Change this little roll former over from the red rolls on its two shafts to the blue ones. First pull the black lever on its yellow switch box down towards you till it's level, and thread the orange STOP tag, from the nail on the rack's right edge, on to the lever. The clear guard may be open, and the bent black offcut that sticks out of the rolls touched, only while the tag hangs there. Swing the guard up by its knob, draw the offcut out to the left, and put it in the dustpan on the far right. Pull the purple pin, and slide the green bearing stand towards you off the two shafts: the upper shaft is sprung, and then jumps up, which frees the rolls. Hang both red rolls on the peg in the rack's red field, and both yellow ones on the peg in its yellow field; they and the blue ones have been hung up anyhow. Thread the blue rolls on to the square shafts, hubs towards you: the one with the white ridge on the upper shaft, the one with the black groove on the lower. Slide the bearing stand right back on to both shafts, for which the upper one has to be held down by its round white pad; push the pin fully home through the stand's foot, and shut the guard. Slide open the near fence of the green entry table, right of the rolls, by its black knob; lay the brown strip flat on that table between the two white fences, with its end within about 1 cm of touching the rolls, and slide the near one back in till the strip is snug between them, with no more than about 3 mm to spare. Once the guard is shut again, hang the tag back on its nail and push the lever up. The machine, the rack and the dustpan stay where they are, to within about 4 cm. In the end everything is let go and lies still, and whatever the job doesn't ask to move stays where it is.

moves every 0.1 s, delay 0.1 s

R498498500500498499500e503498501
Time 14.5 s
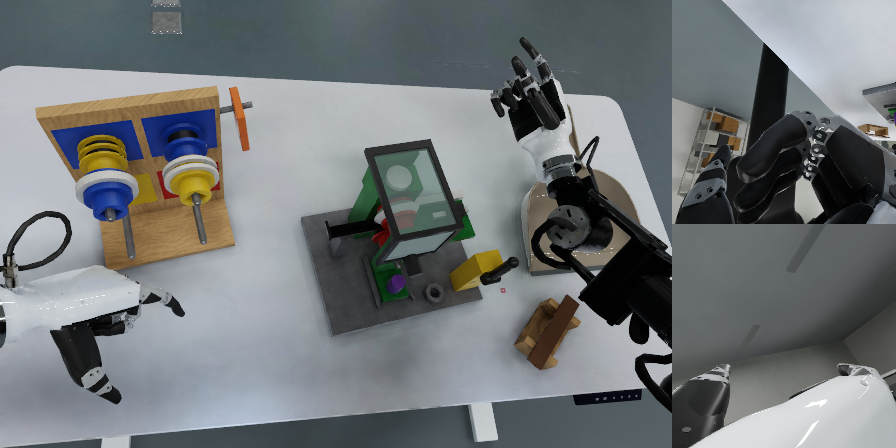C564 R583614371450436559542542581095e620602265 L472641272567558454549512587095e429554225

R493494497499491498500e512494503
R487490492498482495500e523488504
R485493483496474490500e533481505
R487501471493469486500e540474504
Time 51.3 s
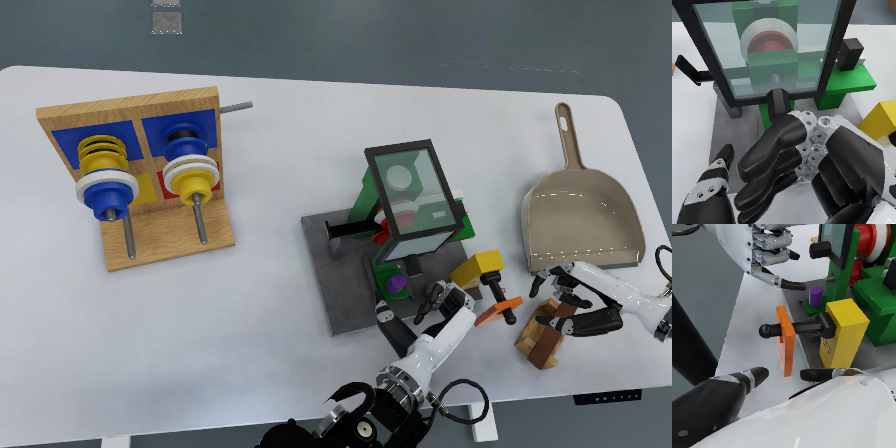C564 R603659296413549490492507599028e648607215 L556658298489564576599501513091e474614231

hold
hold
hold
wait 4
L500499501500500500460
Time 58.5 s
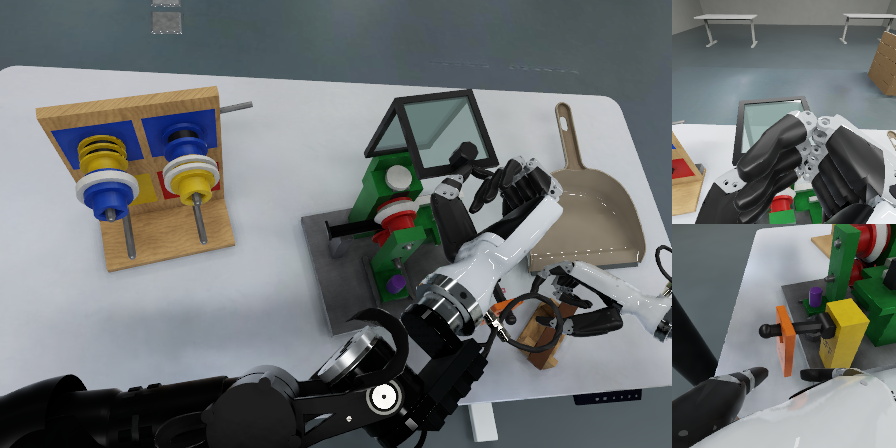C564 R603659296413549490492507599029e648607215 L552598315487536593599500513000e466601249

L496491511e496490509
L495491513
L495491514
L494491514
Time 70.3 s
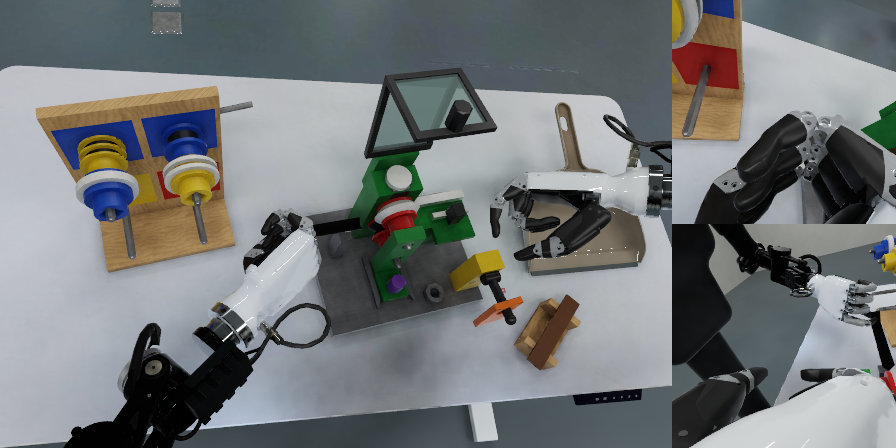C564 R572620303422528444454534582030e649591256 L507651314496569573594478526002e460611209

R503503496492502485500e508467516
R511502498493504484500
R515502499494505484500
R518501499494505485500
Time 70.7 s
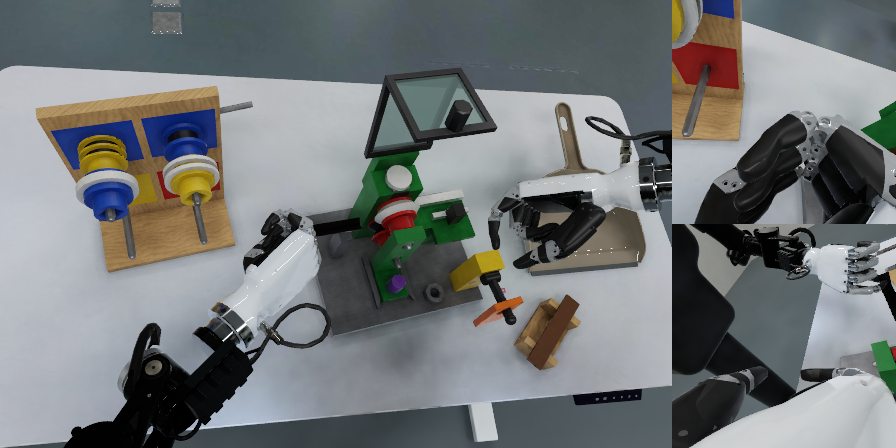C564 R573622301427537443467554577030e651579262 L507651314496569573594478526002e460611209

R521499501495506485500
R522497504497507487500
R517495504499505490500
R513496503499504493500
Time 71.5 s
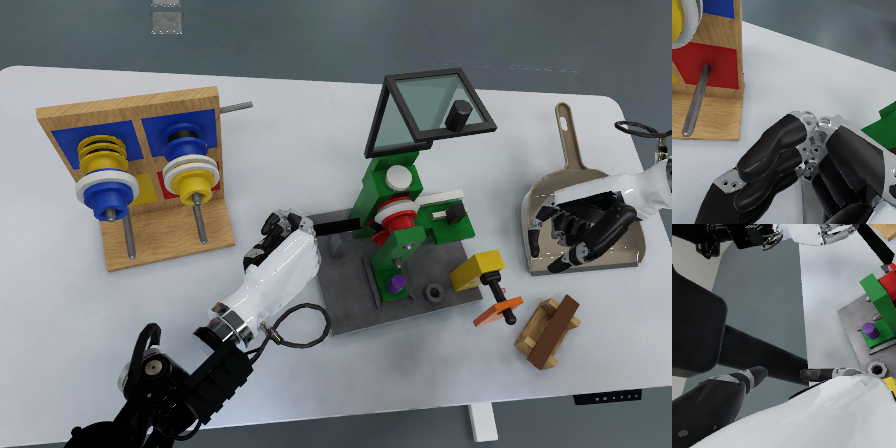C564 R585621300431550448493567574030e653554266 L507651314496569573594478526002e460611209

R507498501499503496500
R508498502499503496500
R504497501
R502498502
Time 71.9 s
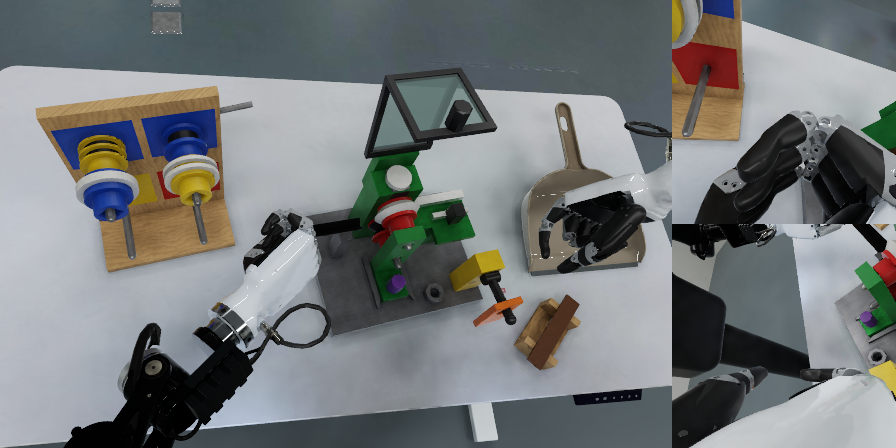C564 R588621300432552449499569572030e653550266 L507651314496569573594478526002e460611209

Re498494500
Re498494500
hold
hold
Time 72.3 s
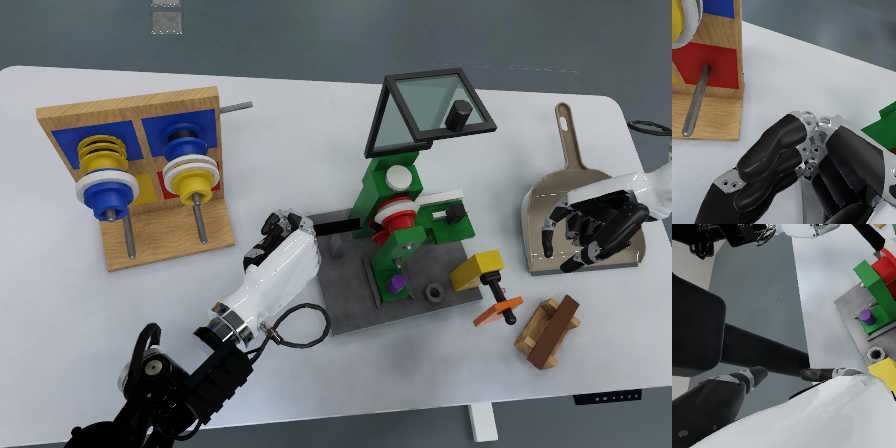C564 R588621300432552449499569572030e652548266 L507651314496569573594478526002e460611209

hold
hold
hold
hold
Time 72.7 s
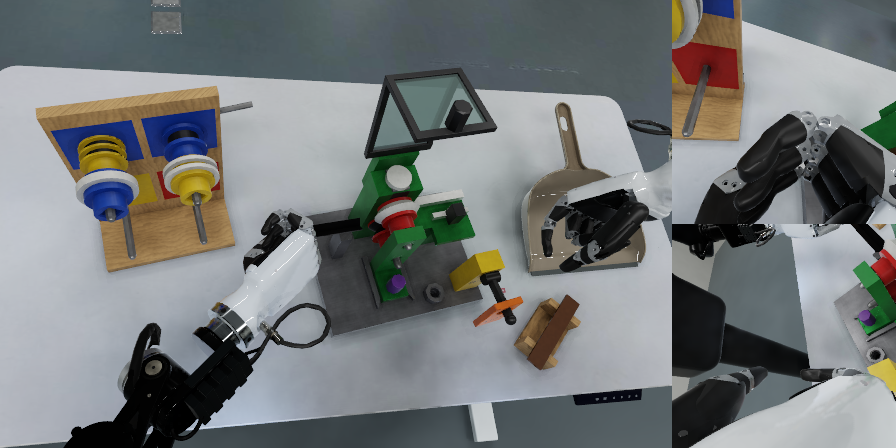C564 R588621300432552449499569572030e652548266 L507651314496569573594478526002e459611209

L498493502502502500500e495497502
L495475506506507502500e482489508
L492455510511513504500e469479514
L490444509514516505500e464472517
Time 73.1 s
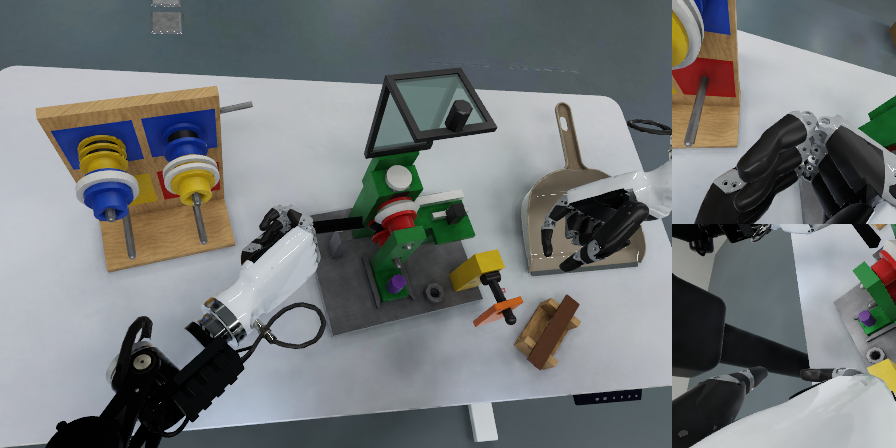C564 R588621300432552449499569572030e652548266 L506647314499567575595477521002e457610210

L491449505513515506500e467470515
L493465503508510505500e477477511
L495484502504504503500e490489505
L499496501
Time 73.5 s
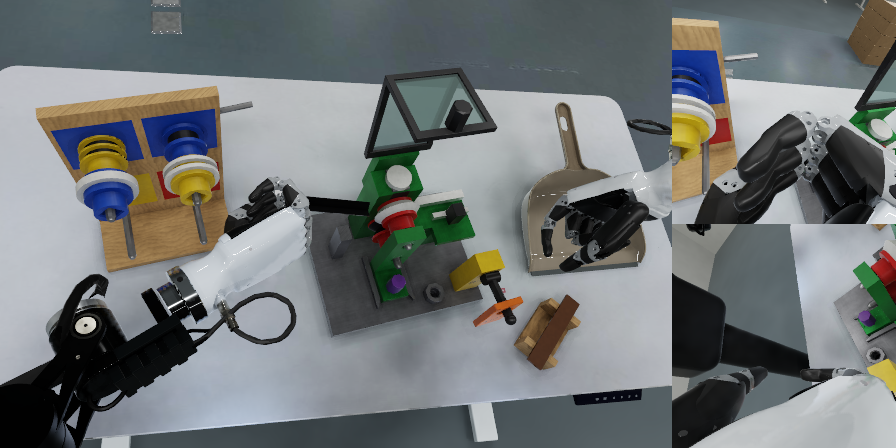C564 R588621300432552449499569572030e652548266 L503628316511554583598482499002e445599215

hold
hold
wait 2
L506497502501501500500e501500504
L522493503503506502500e502501512
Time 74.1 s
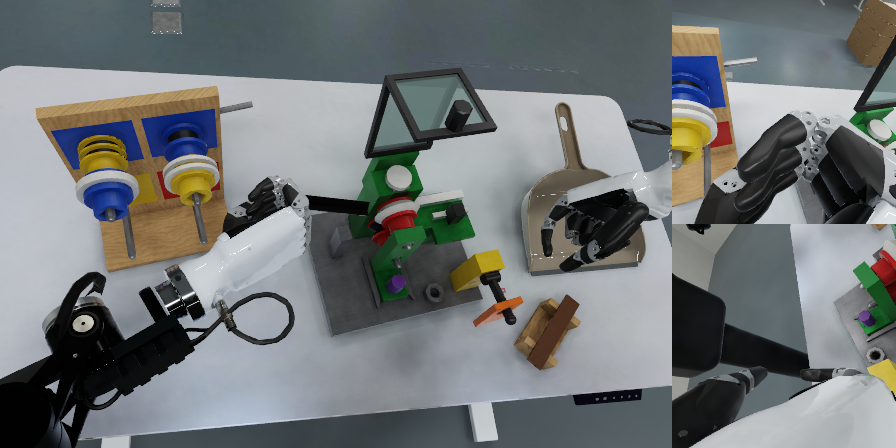C564 R588621300432552449499569572030e652548266 L504628316512553584598482498002e444599216

L543486504507511504500e505502524
L561479503512516505500e509501534
L573472500516520507500e512498542
L577469495518522509500e514494548
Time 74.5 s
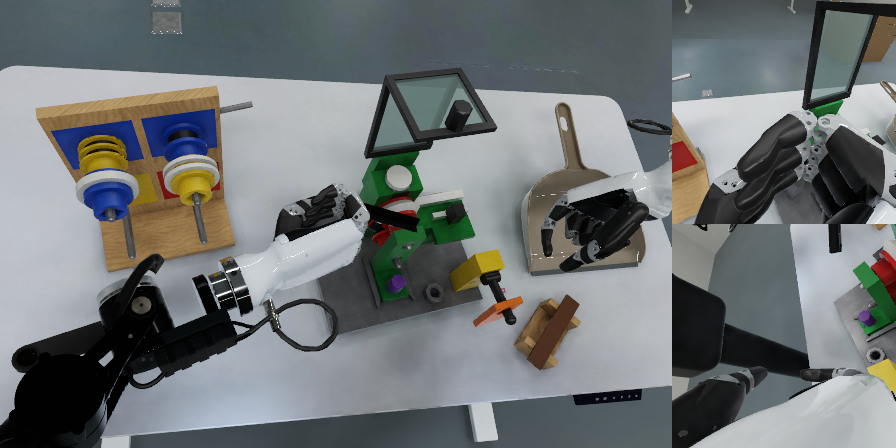C564 R588621300432552449499569572030e652548266 L524624315524546586597491478002e447599226

L578468488520523510500e516489550
L573470482521523510500e518485548
L564474479521522509500e519482544
L551479479519519508500e517482536
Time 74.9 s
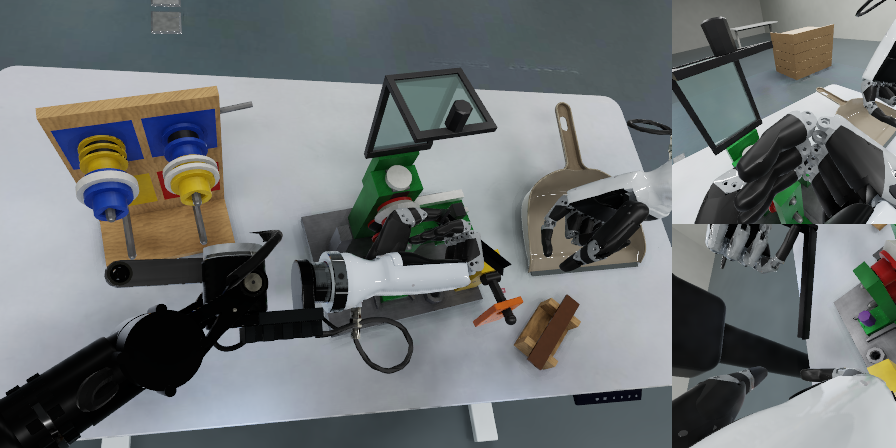C564 R588621300432552449499569572030e652548266 L554616307547529584584516448002e453595244

L536486483515515507500e514484527
L521491490509509505500e509489516
L508495498504503502500e504495507
L502498499
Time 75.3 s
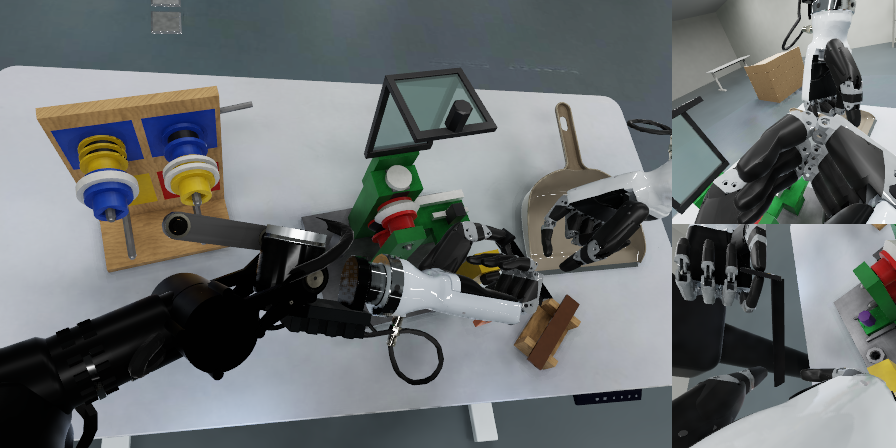C564 R588621300432552449499569572030e652548266 L566612301559520578571533438002e457589254

hold
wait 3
R496502495500502500505
R492504491499504500505
R493505487498504499500
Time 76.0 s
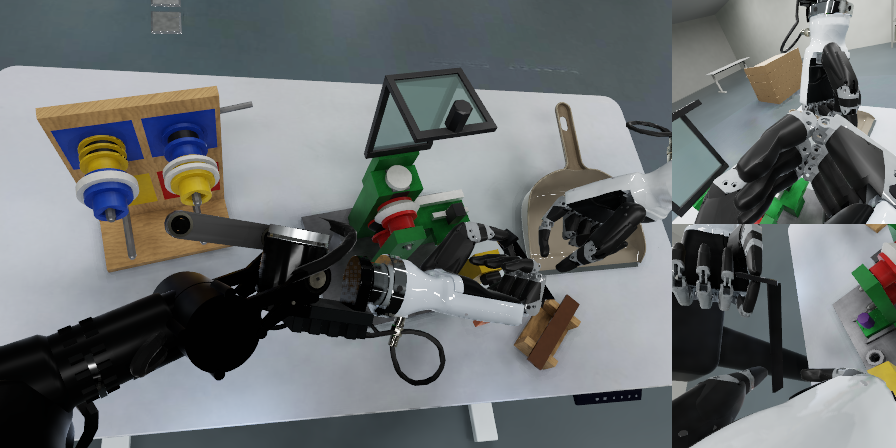C564 R587621299430552451501569572030e652547266 L567612301559519578571533438002e458589254

R493506489e496489501
R491506491e494488503 Le499491506
R493502496 Le499489507
R494503495 L500496503
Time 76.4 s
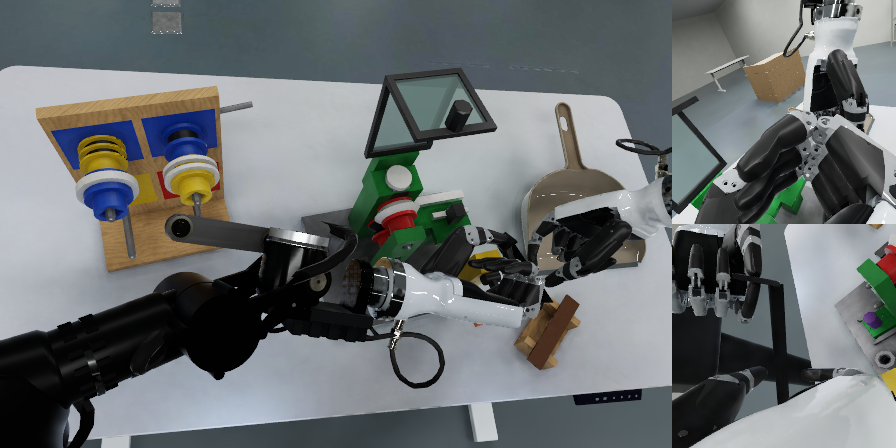C564 R584623296429552452504570571031e651545266 L567612301559519578571533438002e457588255

R493505494
R494505494e492489504 L500502499
R496504495e491486504
R498500499501499500467
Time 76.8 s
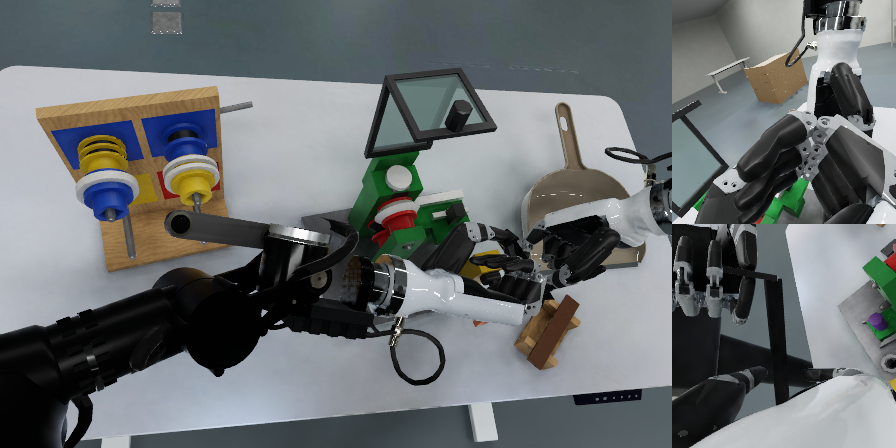C564 R581625294429552452504570571031e649543267 L567612301560519578571534438002e457587256

R499500499501500500467 Le500494504
R500500499500500500493 Le500494504
hold
hold
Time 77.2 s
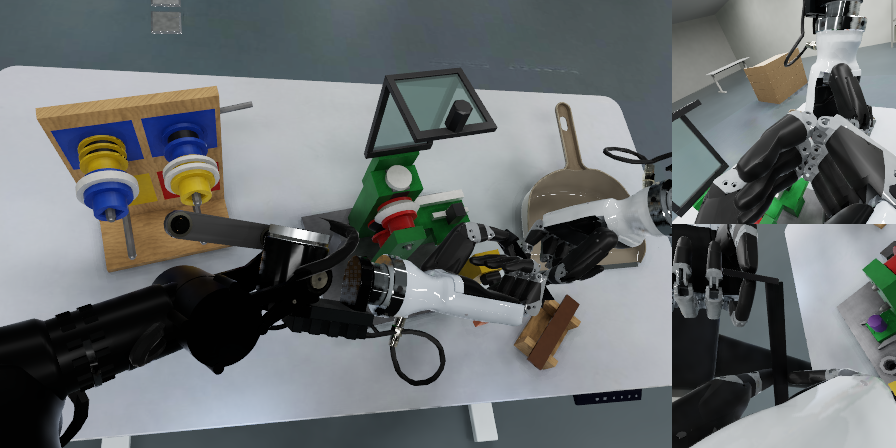C564 R581625294429552453504570572006e648542268 L567612301560519578571533438002e457585256

hold
L500500501500500500526
L500500501500500500526
L500501500500500500514
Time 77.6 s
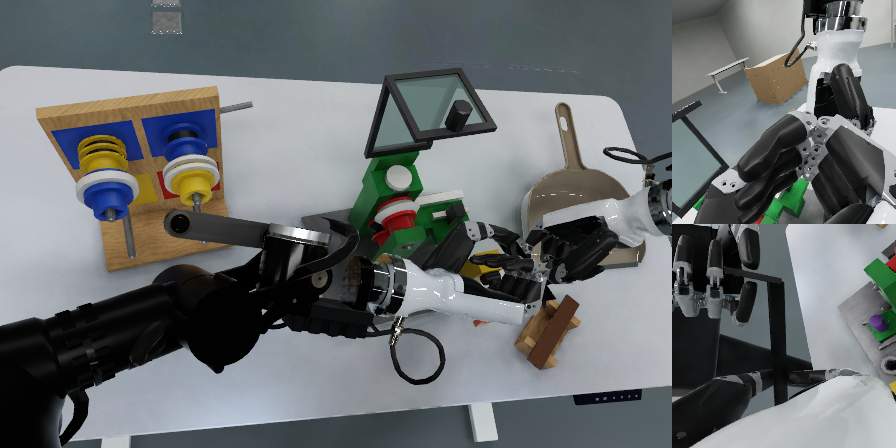C564 R581625294429552452503570572005e648542268 L567611301560519578571534438013e457585257

L500501499500500500505
hold
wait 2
L498499496
L495499492
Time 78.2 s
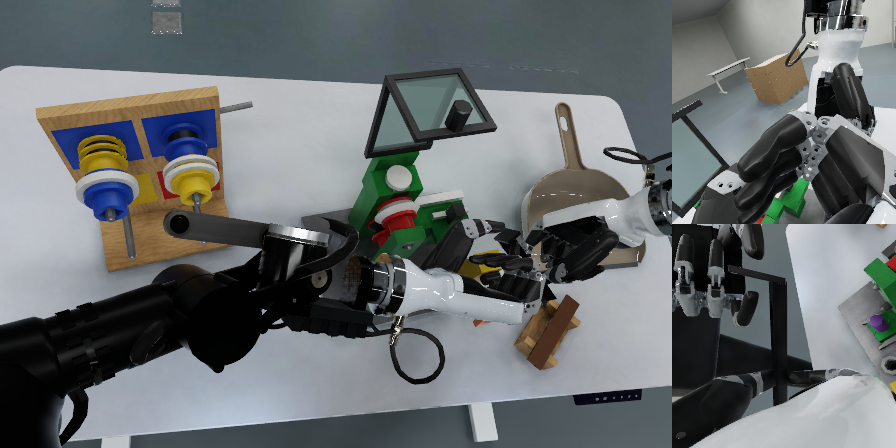C564 R581625294429552452503570572005e648542268 L567611301559519578571534438021e457585257

L494499492
Re491487502 L494500493
Re489485503 L494499494
R500499501 L495500494
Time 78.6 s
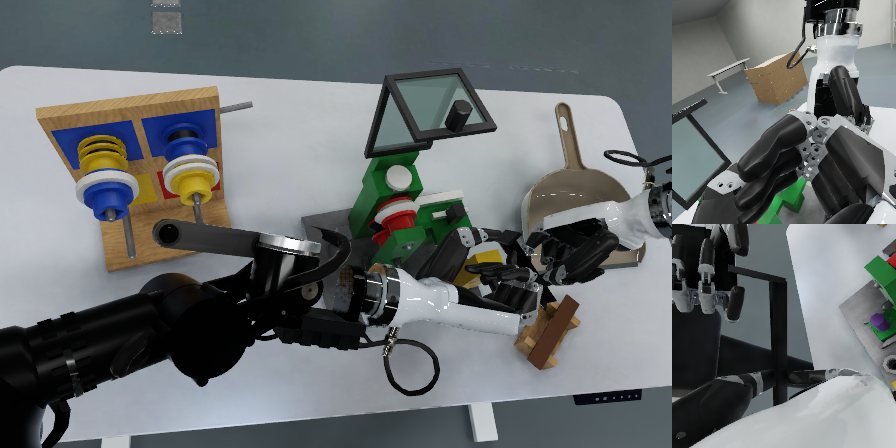C564 R581626293428551452503571571005e647540268 L565611299560519578571534438021e455584255

R500500500 L495500495
L497500496
Re491488502 L498499497
Re490487502 L498497497
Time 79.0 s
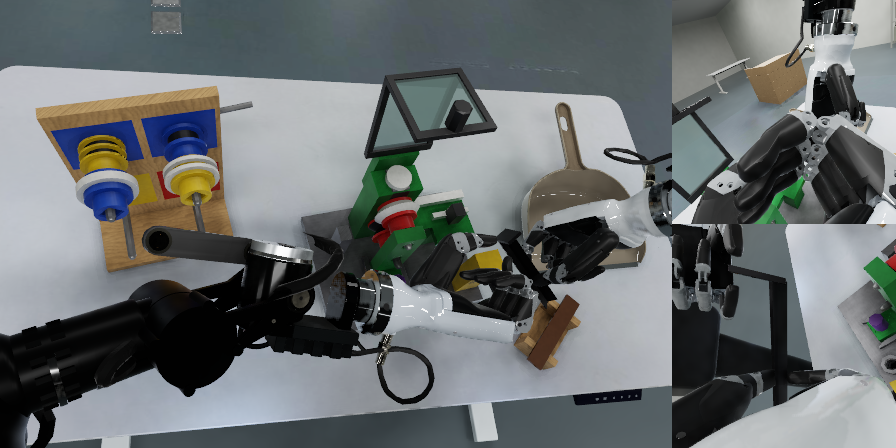C564 R581625294429552452503570571005e646538268 L563610296560519578571534438021e453584254

L497497497
L498497498
L498497498e497494501
L498497498e497494501
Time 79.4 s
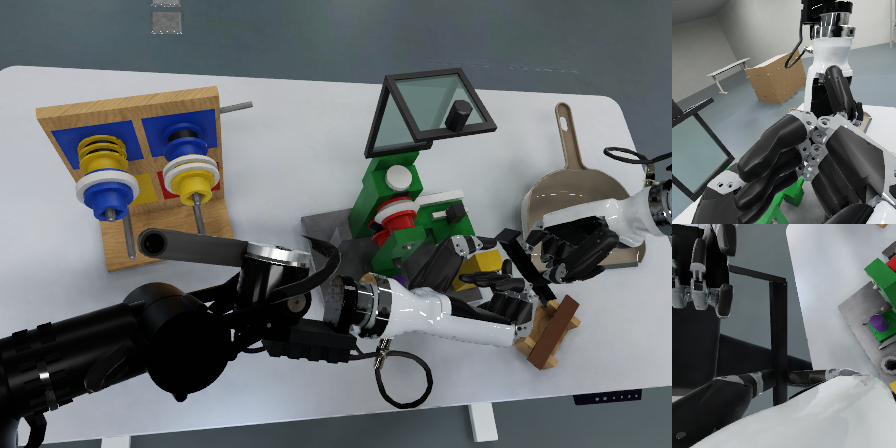C564 R581625294429552452503570572005e644536269 L562609295559519578571534438021e452583253

Re492492502 L499495499
Re492492502 L499496499
L499496499
L499496499
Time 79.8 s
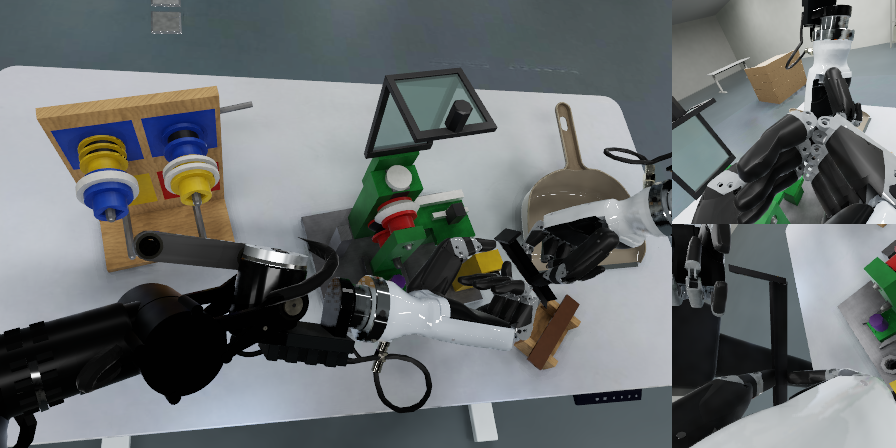C564 R581625294429552452503570572005e642534269 L562608295559519578571534438021e451582253

L499496499
L499497499
L499497499
L499497499
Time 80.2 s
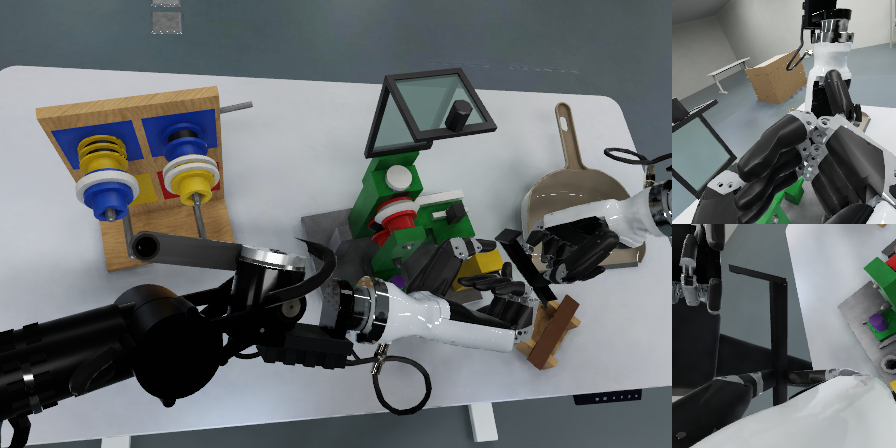C564 R581625294429552452503570571005e642534269 L561608294560519578571534438021e450581253

Re495495501 L499496499
Re495495501 L499496499
L499497499
hold
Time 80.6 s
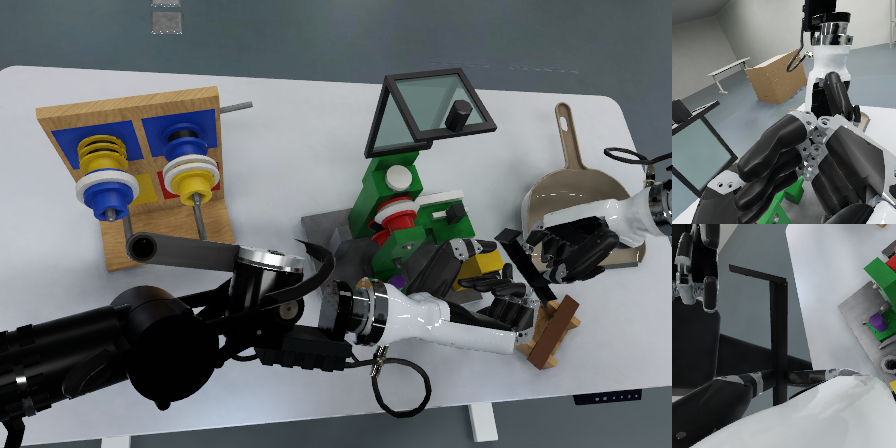C564 R581625294429552452503570572005e641533269 L561607293560519578571534438021e449581253

hold
hold
hold
hold
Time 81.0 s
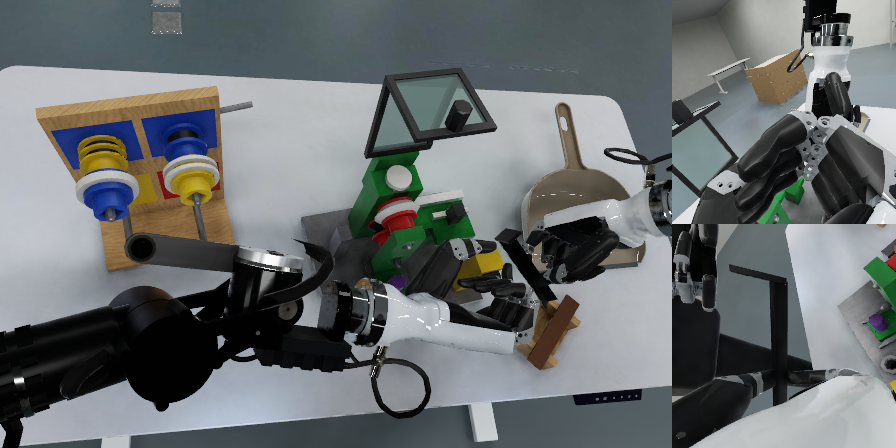C564 R581625294429552452503570571005e641533269 L561606293559519578571534438021e449581252

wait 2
R500501501e500500500
R501503504502499499499e500502501
R503507508504498498499e501505502
R505510512506497498499e502509503
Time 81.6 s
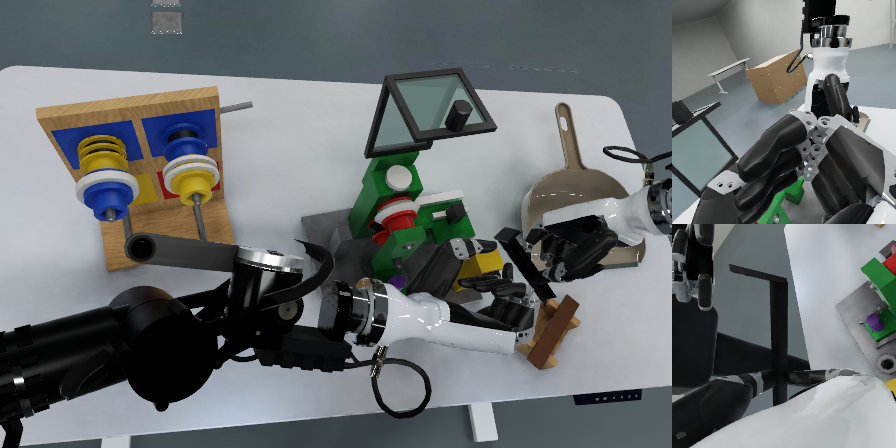C564 R581626295430554453503568573005e641534270 L561606293559519578571534438021e449581252

R507513516507497498499e503512504
R507515520509497498499e503514504
R509517524510497497499e504516504
R511518526511496496499e505519504
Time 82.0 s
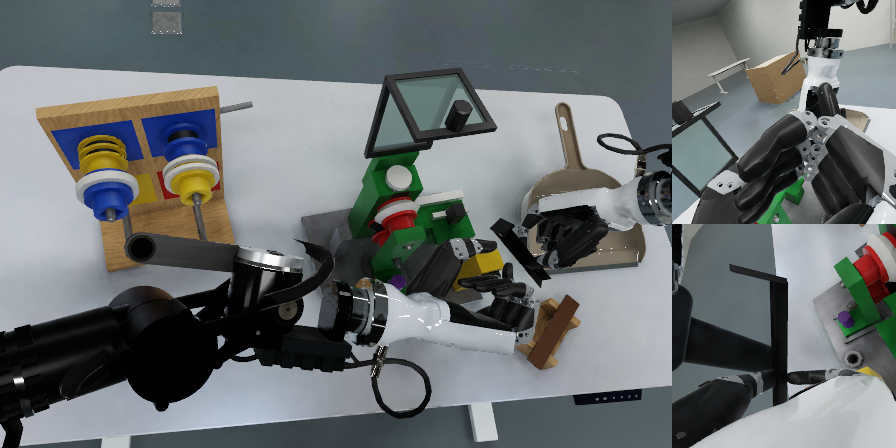C564 R584631303435562456501558581005e641538271 L561606293559519578571534438021e449581252

R512519529513496496499e505521503
R514520531514496496499e506522502
R517521533514497496499e506524501
R520521533514498495499e506525500
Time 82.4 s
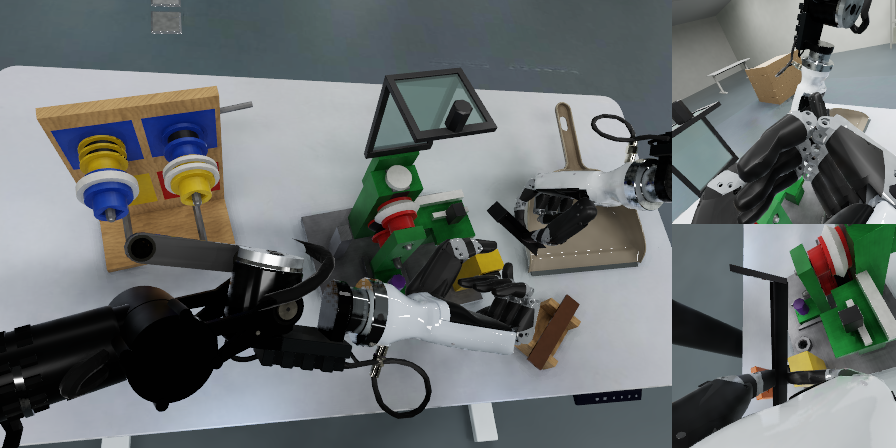C564 R589639316442574466498540592005e643547272 L561606293559519578571534438021e449581252

R523521533515497494499e507526499
R525521532515497494499e507527497
R529521530514499493499e507527495
R533520527513499492499e508526494
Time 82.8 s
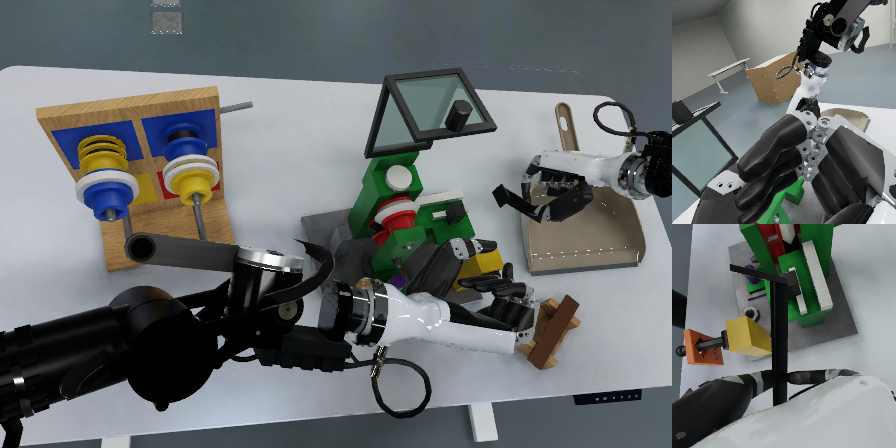C564 R598646331451585482495518598005e646557272 L561606293559519578571534438021e449581252

R536520524513499492499e508526492
R538520521512499491499e508525491
R541520516511499490499e507524490
R541520512510499490499e507523489
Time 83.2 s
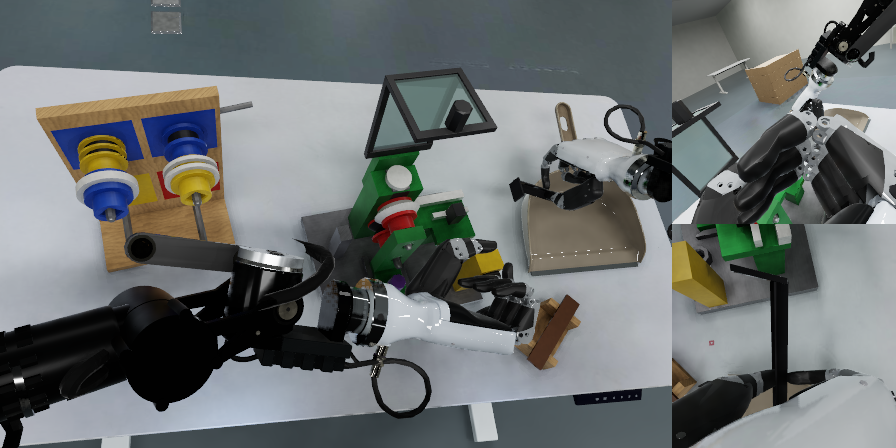C564 R612653342464593499493498600005e649567269 L561606293559519578571534438021e449581252

R542520508508499489499e507522488
R542519504507499489499e506520487
R540518500506499490499e506517487
R538517496505499490499e506515488
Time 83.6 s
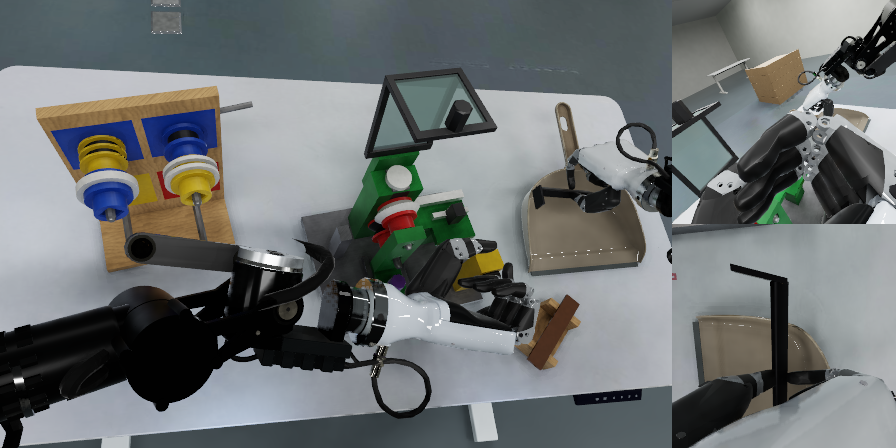C564 R629660346479597511488486598005e651576264 L561606293559519578571534438021e449581252

R536515495504499490499e505513488
R533513494502499491499e504512489
R528511493501499493499e504510490
R523509493501499494499e503507492
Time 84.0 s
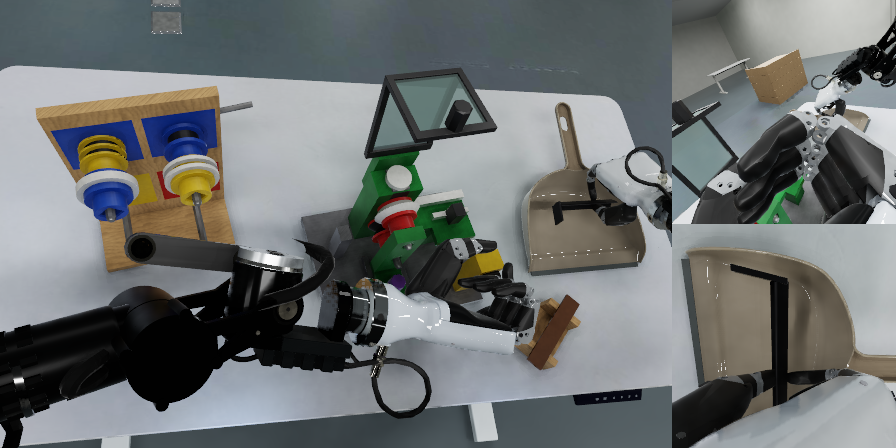C564 R642665345491598516483482597005e653581260 L561606293559519578571534438021e449581252

R518507494501500496499e502505494
R512504497e501503496
R506502498e501501498
R503500499
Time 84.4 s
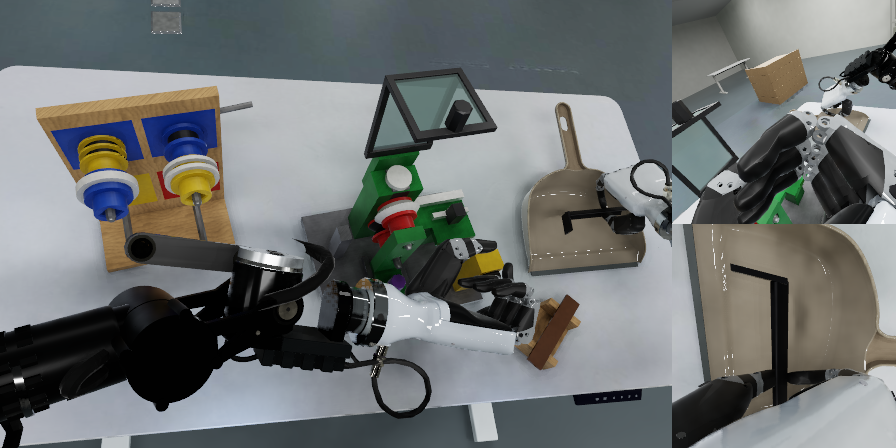C564 R647667343496598517482482597005e654583258 L561606293559519578571534438021e449581252

hold
hold
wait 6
R500510500502500500499
R500520500504500501499
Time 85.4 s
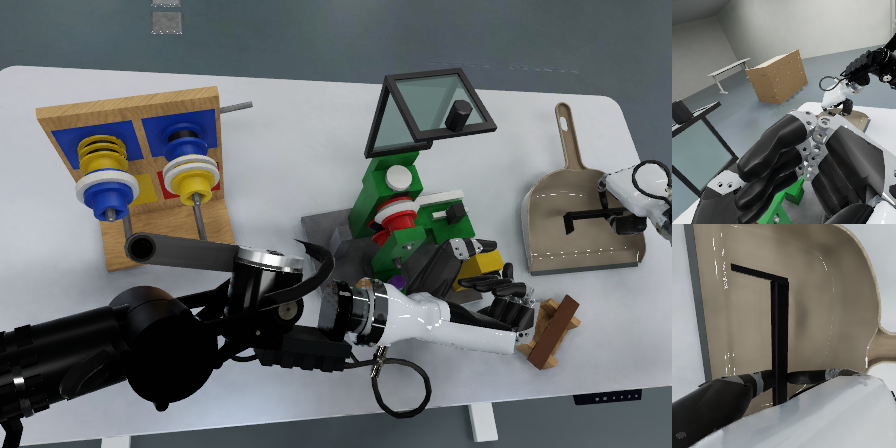C564 R648668343496598518482481597005e653584258 L561606293559519578571534438021e449581252

R499527497504500502499
R498527497504500503499
R498522498
R497517499
